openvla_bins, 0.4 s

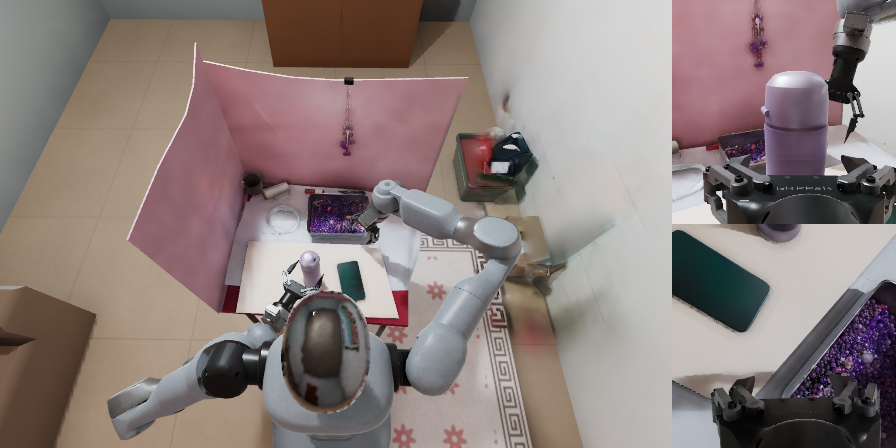R 89 43 1344, -26 43 87, -65 -74 17, 83. L -86 150 1226, 49 -69 53, 87 44 -23, 101. Camera 1294, 0 -47 -88

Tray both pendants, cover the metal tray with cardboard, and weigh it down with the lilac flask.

128 156 114 148 114 74 242 129 126 131 130 127 129 125
